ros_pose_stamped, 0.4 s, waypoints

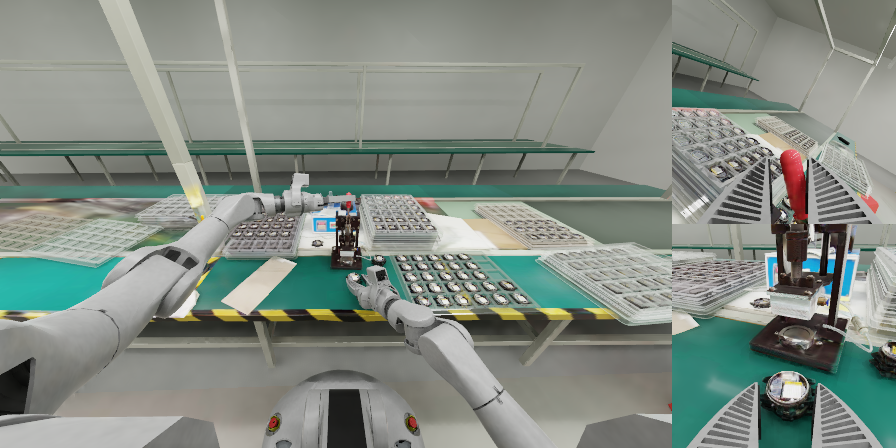R 438 -51 30, 85 32 -43, 35 -94 0, 53. L 579 -24 299, 37 -93 -8, -81 -37 45, 35. Base. Camera -121 25 597, 86 0 -50, 0 -100 0
right_pose: {position: {x: 0.4383, y: -0.0508, z: 0.0304}, orientation: {x: -0.831, y: -0.153, z: -0.526, w: 0.094}}
right_gripper: {position: 0.0529}
left_pose: {position: {x: 0.5785, y: -0.0239, z: 0.2989}, orientation: {x: 0.689, y: -0.261, z: 0.457, w: 0.499}}
left_gripper: {position: 0.0349}
base: {forward: 0.0000, left: 0.0000, turn_left: 0.000}

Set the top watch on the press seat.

right_pose: {position: {x: 0.4433, y: -0.0508, z: 0.0654}, orientation: {x: -0.832, y: -0.148, z: -0.527, w: 0.091}}
right_gripper: {position: 0.0422}
left_pose: {position: {x: 0.5787, y: -0.0240, z: 0.2987}, orientation: {x: 0.689, y: -0.261, z: 0.459, w: 0.497}}
left_gripper: {position: 0.0352}
base: {forward: -0.0004, left: -0.0006, turn_left: 0.000}
